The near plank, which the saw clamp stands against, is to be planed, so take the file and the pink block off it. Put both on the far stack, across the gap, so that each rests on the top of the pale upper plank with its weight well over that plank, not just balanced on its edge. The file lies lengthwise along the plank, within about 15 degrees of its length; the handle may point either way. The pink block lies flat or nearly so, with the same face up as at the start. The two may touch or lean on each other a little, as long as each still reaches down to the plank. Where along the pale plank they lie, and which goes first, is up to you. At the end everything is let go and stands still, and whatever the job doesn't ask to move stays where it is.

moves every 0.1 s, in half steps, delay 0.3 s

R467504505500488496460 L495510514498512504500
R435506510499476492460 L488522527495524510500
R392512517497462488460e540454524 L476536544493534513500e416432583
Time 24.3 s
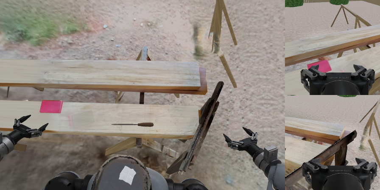C566 R608749315473560575595503532102e596712175 L377748329535559573591496459102e373714189

R372516521497454486472e553448537 L469544552491540515500e412428607
R360522520497450486484 L465548555488542517500
R362522520497450484492 L461544557490542517500
R362526520497450484500 L461544559490544517500
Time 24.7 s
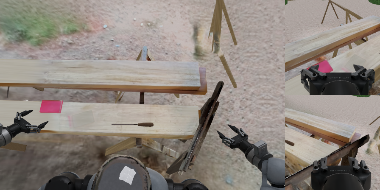C566 R594750318464563569587496549058e601708179 L376753335545564563581501441102e363707200

R362526520497450484500 L459542559490542517500
R364530518497450486500 L459542561490542517500
R364534518497448486500 L459542559490542519500
R368542518497448484500 L457540558490542519500
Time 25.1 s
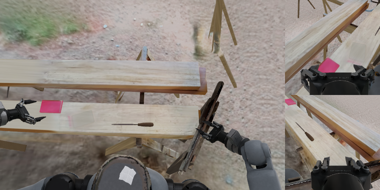C566 R567755323450569553564488576046e615702194 L371762347554574541556505417102e349699228

R370546519497450484500 L455538558490542517500
R386554516497454486500 L451538536490538517500
R398560515497456486500 L449534514490534517500
R427556514497466488500 L459518486493526513500
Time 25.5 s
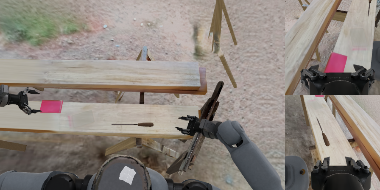C566 R540762327443575533533484593046e628698224 L365769358554583518525505403102e347695257

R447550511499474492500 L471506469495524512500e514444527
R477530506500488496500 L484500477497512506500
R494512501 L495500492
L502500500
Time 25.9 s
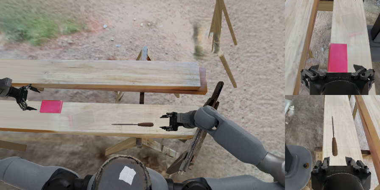C566 R522772330443581516504483598046e630695255 L359775359548588501501501400102e351688276

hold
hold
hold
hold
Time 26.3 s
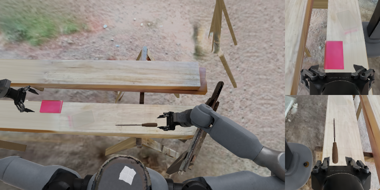C566 R520775330444581514501483599046e629695261 L357775357546589499498500400102e352685277

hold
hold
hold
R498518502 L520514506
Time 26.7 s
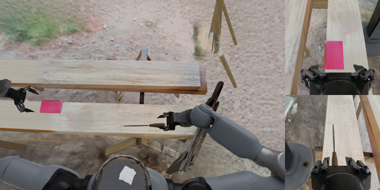C566 R520775330444581514501483599046e629695261 L357775357546589499498500400102e352685277

R496534504498498500500 L539528507
R494556501496494500500 L554558501
R496566504498494500500 L558580497498502502500
R498556500e491490531 L543568490
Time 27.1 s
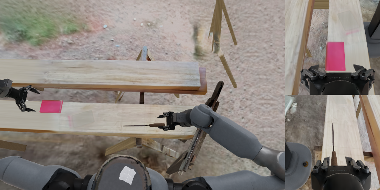C566 R520777331444581514501483599046e629695262 L360776359546589500498501400102e352685277

R500536498e494484524 L527544492e508494519
R502518500 L510526497e507490515
R500510500 L506516497
R500504502500500500460 L502506498500500500460
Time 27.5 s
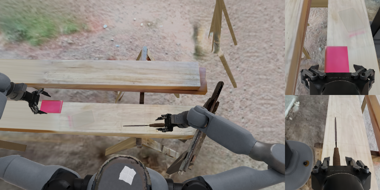C566 R519788331443581512498484599046e627696268 L370789359546589499497501400102e352685279

R500502500500500500460 L502504498500500500460
R498500500500500500464 L500504498498500500460
R498500500500500500478 L498502498498500500460
R498500500500500500478 L498502498500500500460
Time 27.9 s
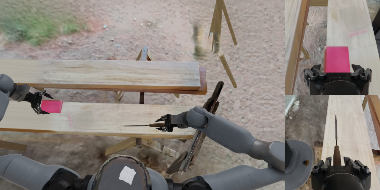C566 R519790331444582512498484599029e627695269 L371791359546589499497501400084e353684280

R498500498500500500478 L498502498500500500460
R498480498 L498484498
R500462498 L498464498
R498444504 L500446504
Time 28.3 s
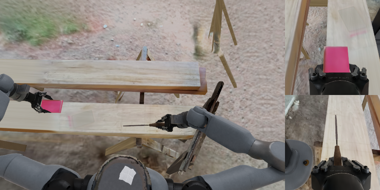C566 R519790331444582512498484599022e627695269 L371791359546589499497500400075e353684280

R498438504e503478484 L503440506
R498458504 L503460506
R500484502 L502484504
hold
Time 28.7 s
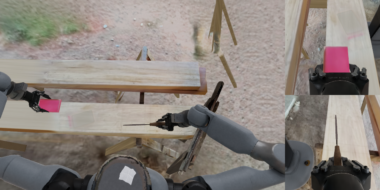C566 R519783331444582511498485599022e627693267 L370785358546589498497499400075e352684278

hold
L500496502
hold
hold
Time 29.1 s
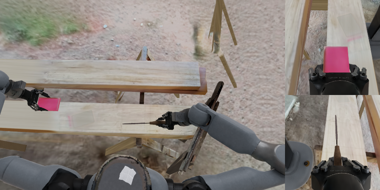C566 R519780331444582512498484599022e627691268 L371781358546589498497500400075e352683278

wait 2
R501500534 L512498527500494500490
R504500571 L524500552500488500490
R508500619 L539500582500484502490
R512500642502504500490 L542502596500478502490
R512500656 L545502604500478500490
R514502656 L541504602500476500490
R512504656 L541506604500476502490
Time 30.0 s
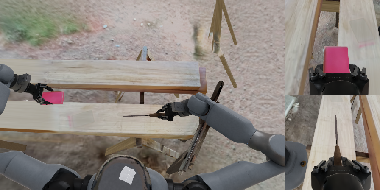C566 R519779346443581511498485599022e623690277 L377781371546589503507500400075e356681286

R514506658502504500490 L543506606500476502490
R514510656502506500490 L543510606502476502490
R514514656502506498490 L539514606502476500490
R512522642 L534522593500482500490
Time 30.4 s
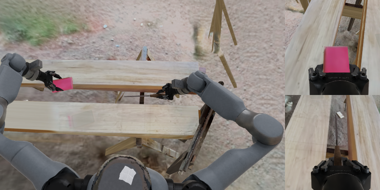C566 R521779375443581512498484599022e612690296 L387781392545589510523499403075e366681301

R511526629 L531530585500488502490
R514534596 L515534560500492502490
R512536569 L504534541
R509532537e458514524 L494526520
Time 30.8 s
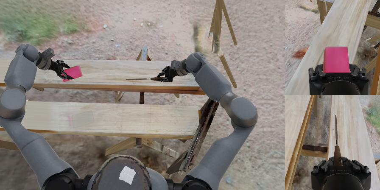C566 R522782403443581513499484599022e596694312 L397784412543589516536499407075e378687315

R504524518e475502514 L497518510
R507514507 L498508504
R504504504 L500504502
hold
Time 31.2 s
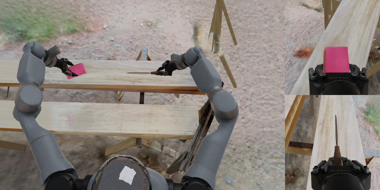C566 R522788414443581514500484599022e584699320 L398790418542589517539499408075e387695322

hold
hold
hold
R500500502500502500524 L502502500502500500526
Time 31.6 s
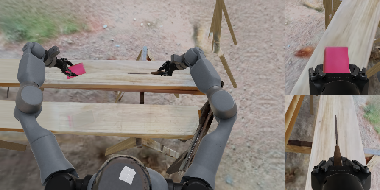C566 R523789414444581514500483599022e583699320 L398791419542589518539500408075e387695322

R500500502500502500524 L502502500500500500526
R500500498500500500521 L500502498500502500523
R502500498500500500507 L498502502500500500507
hold
hold
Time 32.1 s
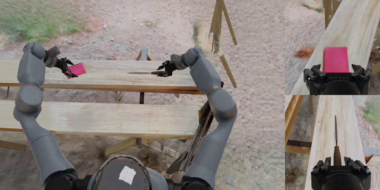C566 R523789414444581515501483599041e583699320 L399791419542589518538500408096e387695322

hold
R510482497 L492480495
R523464494 L483460492
R541434494 L469428489
R549418488 L463414485
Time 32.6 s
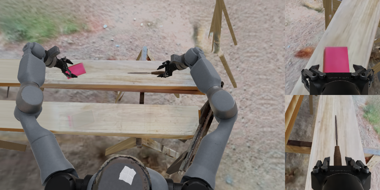C566 R523789414444581514501483599045e584698320 L398791419543589518539500408100e387695322

R543422492 L467418487
R533438493 L475436488
R515468493 L487470491
R504488498 L494490495
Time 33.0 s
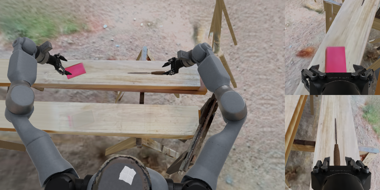C566 R532776412444582515501483599045e590692317 L392777417543589518539500408100e383688319

R496500498 L498502496
hold
hold
hold
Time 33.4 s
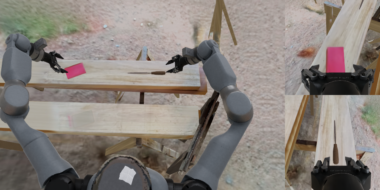C566 R535770412444581515501483599045e593689315 L390771415543589518539500408100e381684317

hold
hold
hold
hold
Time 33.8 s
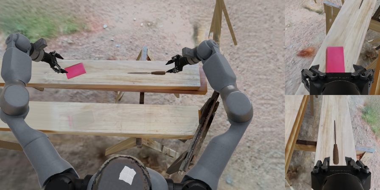C566 R535770412444581515501483599045e593689315 L390771415543589518539500408100e381684317

hold
hold
hold
hold
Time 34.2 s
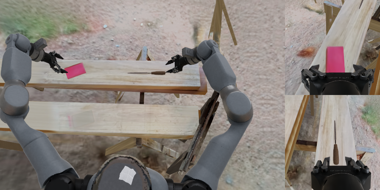C566 R534770412444581515501483599045e593689315 L390771415543589518539500408100e381684317

hold
hold
hold
hold
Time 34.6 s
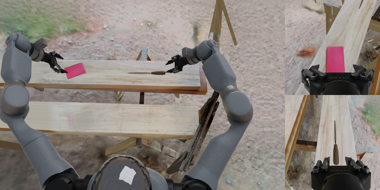C566 R534770412444581515501483599045e593689315 L390771415543589518539500408100e381684317

done
